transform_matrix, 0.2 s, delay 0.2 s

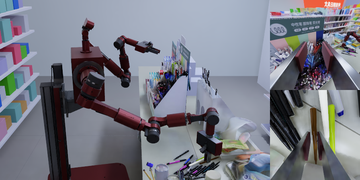R 652 -479 17, 0 -1 -100, -27 96 -1, 14. L 553 244 478, 78 -57 -24, -59 -81 0, 29. Base. Camera -37 -1800 958, 19 92 -34, 98 -20 0
right matrix: -0.964 -0.266 -0.004 0.652 -0.266 0.964 -0.013 -0.479 0.008 -0.012 -1.000 0.017; gripper: 0.014
left matrix: 0.197 -0.591 0.782 0.553 -0.144 -0.807 -0.573 0.244 0.970 0.000 -0.244 0.478; gripper: 0.029
base: 0.000 0.000 0.000

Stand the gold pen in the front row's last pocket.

right matrix: -0.964 -0.266 -0.004 0.647 -0.266 0.964 -0.014 -0.482 0.008 -0.012 -1.000 0.017
left matrix: 0.195 -0.592 0.782 0.553 -0.144 -0.806 -0.575 0.244 0.970 0.000 -0.242 0.478
